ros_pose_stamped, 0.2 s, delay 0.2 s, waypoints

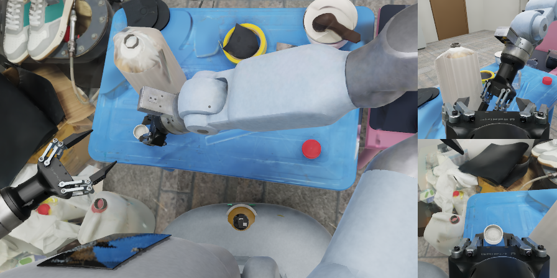R 330 167 521, 2 71 -71, 99 -12 -9, 34. L 274 191 649, 61 -69 -39, -77 -64 -6, 82. Camera 143 -212 1333, 19 26 -95, 1 -96 -26
right_pose: {position: {x: 0.3300, y: 0.1667, z: 0.5209}, orientation: {x: -0.702, y: -0.601, z: -0.257, w: 0.284}}
right_gripper: {position: 0.0337}
left_pose: {position: {x: 0.2739, y: 0.1908, z: 0.6495}, orientation: {x: 0.749, y: -0.368, z: 0.510, w: 0.211}}
left_gripper: {position: 0.0819}

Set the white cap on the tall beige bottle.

right_pose: {position: {x: 0.3099, y: 0.1258, z: 0.5876}, orientation: {x: -0.732, y: -0.417, z: -0.259, w: 0.472}}
right_gripper: {position: 0.0193}
left_pose: {position: {x: 0.2831, y: 0.1698, z: 0.6754}, orientation: {x: 0.695, y: -0.387, z: 0.566, w: 0.216}}
left_gripper: {position: 0.0675}
